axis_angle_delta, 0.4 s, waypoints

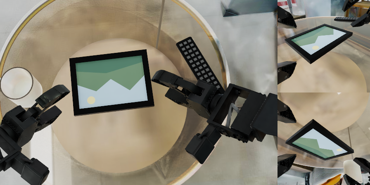R 402 -51 53, 53 62 -58, 37 45 81, 43. L 399 190 55, 52 -63 -57, -37 44 -82, 43. Camera 160 39 920, 26 -4 -97, -14 -99 0

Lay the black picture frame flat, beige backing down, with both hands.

right position: -5.9 -1.1 6.8; rotation: 0.95 -0.19 -0.22 0.7; gripper: 6.0
left position: -5.6 1.5 6.7; rotation: -0.09 -0.92 0.38 0.4; gripper: 6.0
